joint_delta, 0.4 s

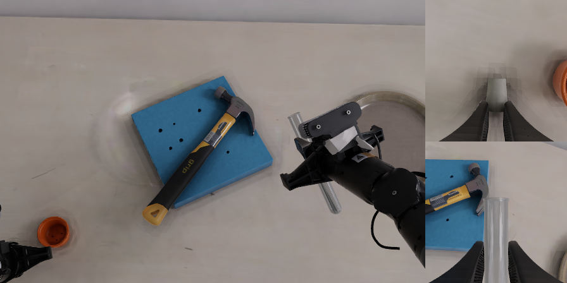R joints 4 92 -52 48 17 -58, 401 -169 155, 62 36 -69, 49 -87 -1, 19. L joints -2 91 -23 11 14 -24, 236 316 22, 27 7 -96, 23 -97 0, 13. Camera 86 -24 886, 39 1 -92, 1 -100 0

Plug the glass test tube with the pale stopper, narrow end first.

R500500500500500500489 L461377454482631589495
